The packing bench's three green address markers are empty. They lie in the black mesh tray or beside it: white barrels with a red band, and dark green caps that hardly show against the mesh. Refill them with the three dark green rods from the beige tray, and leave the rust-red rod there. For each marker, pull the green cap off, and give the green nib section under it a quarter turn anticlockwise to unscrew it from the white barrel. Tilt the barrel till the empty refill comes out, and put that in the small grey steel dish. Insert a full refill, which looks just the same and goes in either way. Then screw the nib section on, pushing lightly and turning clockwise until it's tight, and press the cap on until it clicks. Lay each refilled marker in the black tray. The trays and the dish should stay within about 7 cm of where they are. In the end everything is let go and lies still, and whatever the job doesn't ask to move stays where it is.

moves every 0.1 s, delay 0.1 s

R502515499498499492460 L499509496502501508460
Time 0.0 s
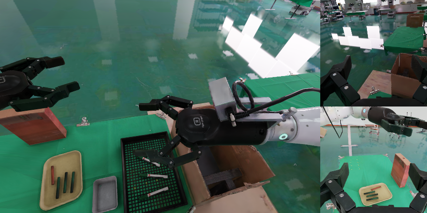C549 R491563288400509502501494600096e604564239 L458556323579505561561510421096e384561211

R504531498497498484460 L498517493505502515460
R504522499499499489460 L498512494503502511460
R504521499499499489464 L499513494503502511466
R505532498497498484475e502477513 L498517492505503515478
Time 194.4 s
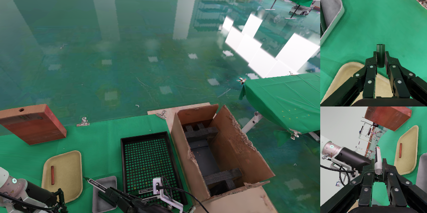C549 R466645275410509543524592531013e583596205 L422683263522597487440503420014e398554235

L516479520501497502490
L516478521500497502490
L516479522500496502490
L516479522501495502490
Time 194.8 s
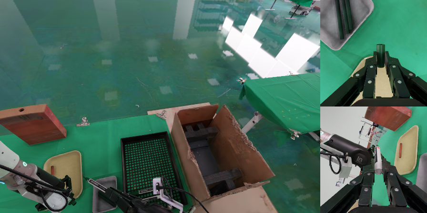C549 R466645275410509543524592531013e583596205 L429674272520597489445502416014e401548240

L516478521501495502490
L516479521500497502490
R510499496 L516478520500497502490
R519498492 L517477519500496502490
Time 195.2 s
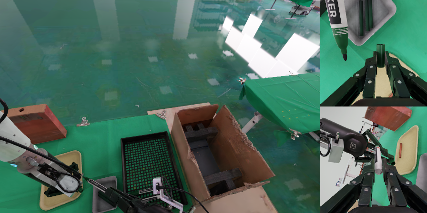C549 R467645274410509542524592531013e584595205 L435665281518598491452501413014e406543246

R523500492 L515478517500496501490
R515499496 L510487510
R507500500 L507487503
R503500501 L506484499
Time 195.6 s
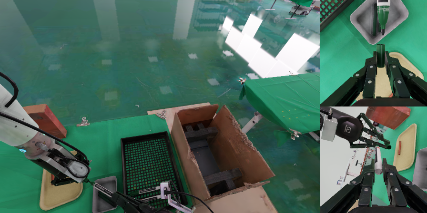C549 R473645271410509542524592530013e587594203 L440658287517598492456500410014e411538250

R502500502 L505484500
R502500502 L504488499
R502500502 L504490499
R502500502 L503491499
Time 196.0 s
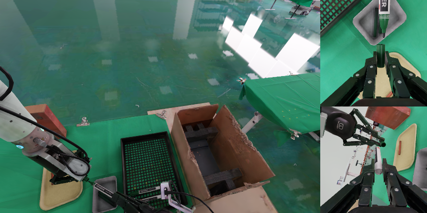C549 R473644271410509542524592530013e587594203 L441653286517598492456500410014e411535250

L503492499
L503492499
L503492499
L502493499
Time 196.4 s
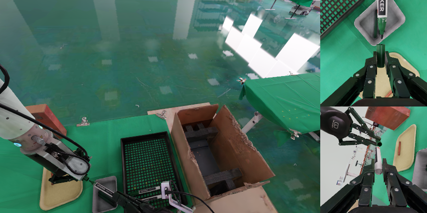C549 R473645272410509542524592531013e588594203 L442650286517598492455500410014e410533250

L502496499
L501498500
L501499500
hold
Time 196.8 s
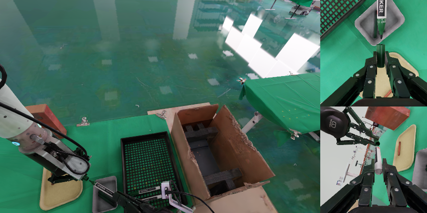C549 R473645272410509542524592531013e588594203 L442648286517598492456500410014e410532250

L502499500
L502499500
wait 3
L504499497
L507498495500501501490
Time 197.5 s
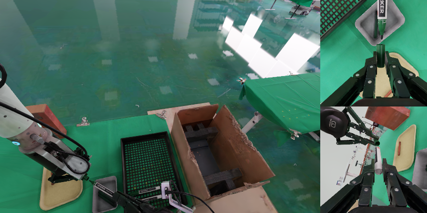C549 R473644272410509542524592531013e588594203 L443648286517598492456500410014e410532250

L509498496
L510499496
L510500496
L508500496
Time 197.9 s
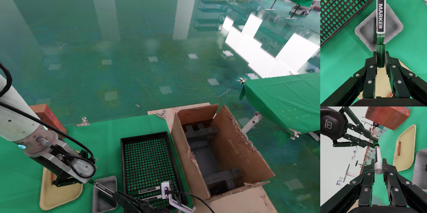C549 R473645272410509542524592531013e588594203 L448647283516598492455500411014e410531250

L505500498
L502501500
L502502500499500496490
L503503499497500493490e500505500
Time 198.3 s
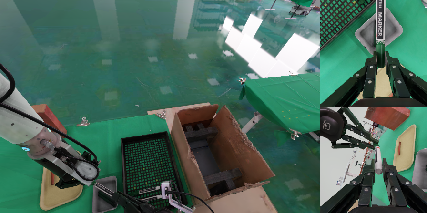C549 R473644272410509542524592531013e588594203 L450647282517598492454500411014e410531250

L504503497495498490490e506509502
L506502496494499488490
L508500495496499492490
L510499495498498497490
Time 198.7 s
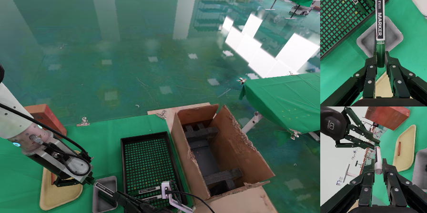C549 R473645272410509542524592530013e588594203 L450648282529595486454501411014e412535251

L510499496
L503500499
L500499500
L500500500
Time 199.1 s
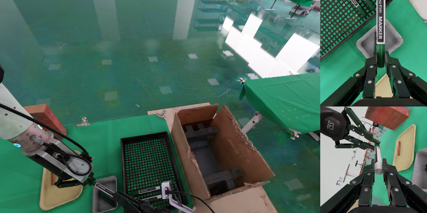C549 R473645272410509542524592530013e588593203 L452648282531594485455501411014e413535251

hold
Le503497502
Le503496502
hold
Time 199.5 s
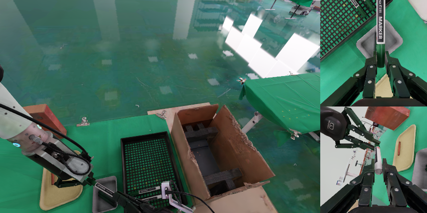C549 R473645272410509542524592531013e588593203 L451648282531594485455501410014e413535251

hold
hold
hold
hold
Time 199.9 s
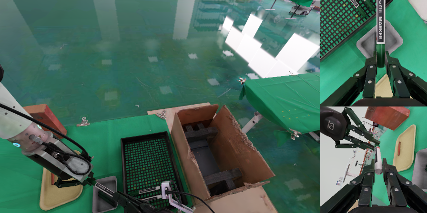C549 R473645272410509542524592530013e588593203 L451648282531594485455501410014e413535251

hold
hold
R500499500500501500517
R500500500500501500517
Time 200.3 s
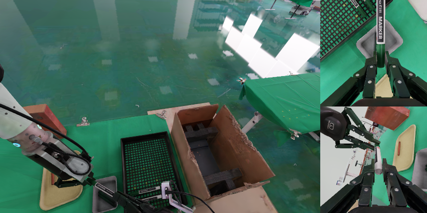C549 R473645272410509543524592531014e588594203 L452648281531594485455501410014e413535251

R500500500500500500514
L497500500
L497500500
L497500500
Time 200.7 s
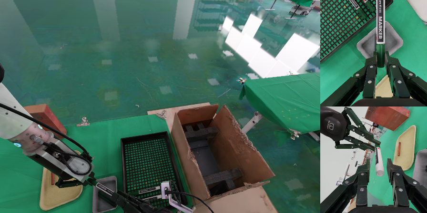C549 R473644272410509543524592531029e588594203 L452648281532594485455501411014e413535251

L498500501
R514499493
R527498487
R522500492
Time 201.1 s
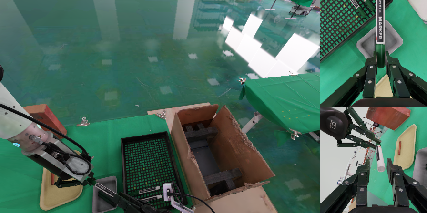C549 R476644270410509542524592531029e589593202 L452648281531594485455501411014e413535251

R513500488 L511510502501494501490
R509498480 L523520505502487502490
R507499480 L522519504503490501490
R504499492 L520519504504490501490
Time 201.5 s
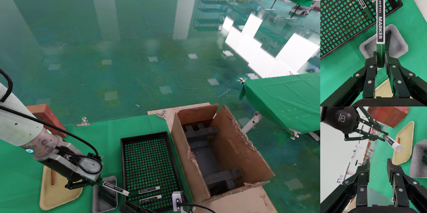C549 R482644263410510542524592531029e593590198 L458652283531595490466501406014e410535249

R502499500 L523522506504486501490
L521518503503489500490
L520518505503489501490
L524522507503487502490
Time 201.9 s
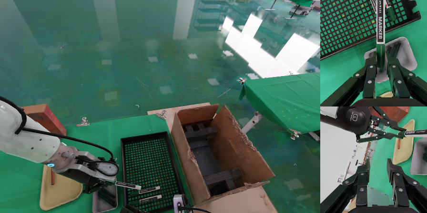C549 R482643262410509542524592530029e593589196 L466660284530595500485505401014e408537248

L524519503503491501490
L523519503503490501490
L524522505504487501490
L524520503504491501490
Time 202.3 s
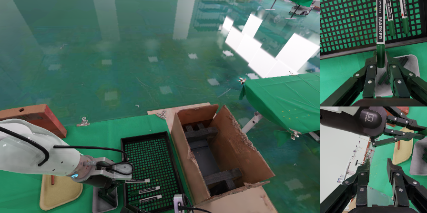C549 R482643262410509543524592531029e593589196 L475669287527596510505509401014e412540250

L519524503505495501490e512523501
L516530504506495500490e510534496
L516534500506495500490
L511521501504497500490
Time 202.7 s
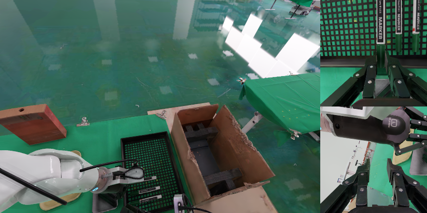C549 R482643262410509543524592531029e593589196 L482680288524595520517516403014e417549250

L508522499503500500490
L505529502504499500490e504536485
L504528498e503534485
L500520499
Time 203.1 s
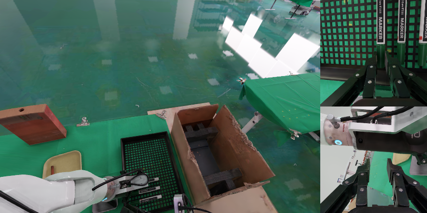C549 R482643262410509543524592531029e593589196 L485691288524594525519521404014e420560246

L499509502500500500514
L503503500500500499511
L502500500500500499508
hold
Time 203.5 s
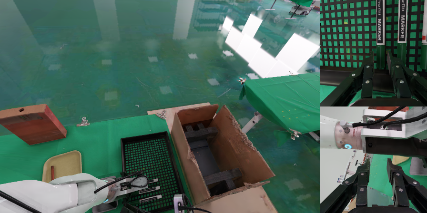C549 R482643262410509543524592531029e593589196 L485694289524594525518521404023e421564245

hold
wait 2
L499486500
L499473499498500500500
L499470501
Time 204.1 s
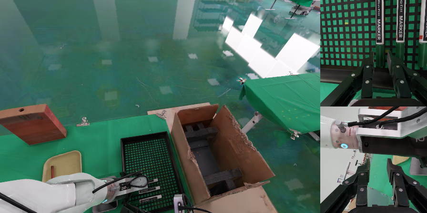C549 R482643262410509543524592531029e593589196 L485691288524594525518520404023e420562245

L499483501e494496499
L498488499498501500500e495499498
L497487497496501500500
L497485500497500500500
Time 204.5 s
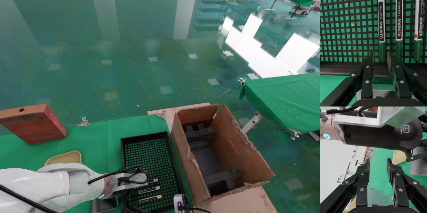C549 R482643262410509543524592531029e593589196 L485683288525594522517518403023e417557246

L497488500498499500500
L498491499498500500500
L499492499498501500500
L499492500e499500500
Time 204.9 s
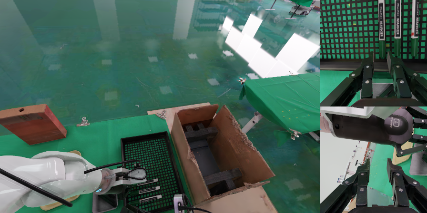C549 R482643262410509543524592531029e593589196 L484678288525595519517515403023e417553248

L499492500498500500500e499502499
L499493498
L499496499
L500498499
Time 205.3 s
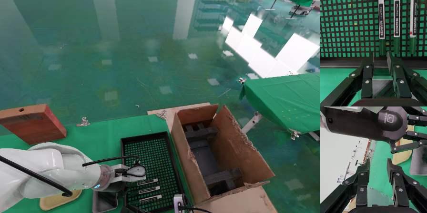C549 R482643262410509543524592531029e593589196 L483675288525595517517513402023e416553248

hold
hold
hold
hold
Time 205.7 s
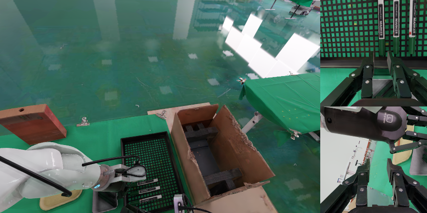C549 R482643262410509543524592531029e593589196 L483675288525595517517513402023e416552248

hold
hold
hold
hold
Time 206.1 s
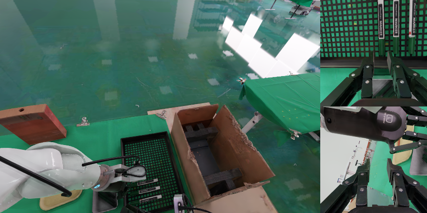C549 R482643262410509543524592531029e593589196 L483675287525595517517513402023e416552248

hold
hold
hold
hold
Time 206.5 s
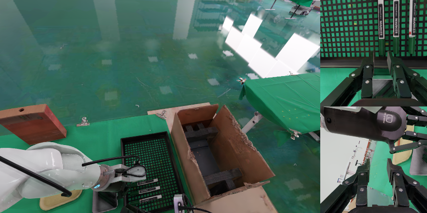C549 R482643262410509543524592531029e593589196 L483675288525595517517513402023e416552248

done
